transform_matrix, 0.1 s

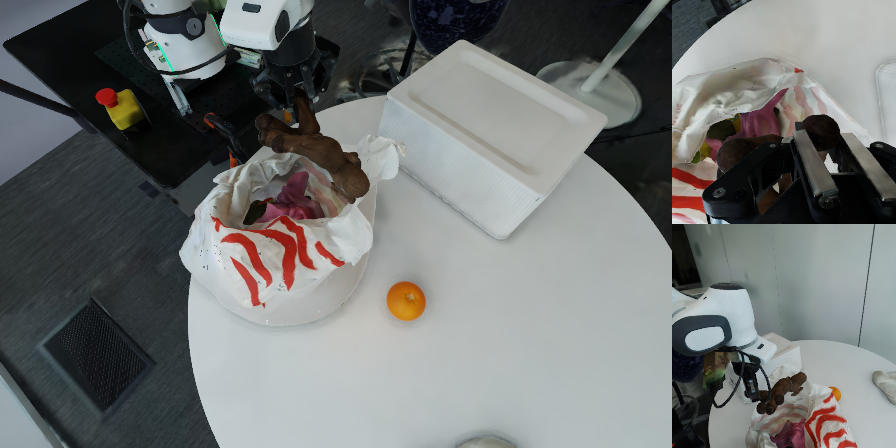R 405 -34 223, 3 7 -100, 39 92 7, 25. Camera 723 -310 614, -30 34 -89, 75 66 0
matrix: -0.921 0.389 0.028 0.405 0.390 0.919 0.067 -0.034 0.000 0.072 -0.997 0.223; gripper: 0.025

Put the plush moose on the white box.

matrix: -0.914 0.404 0.023 0.399 0.405 0.912 0.062 -0.015 0.004 0.066 -0.998 0.270; gripper: 0.000
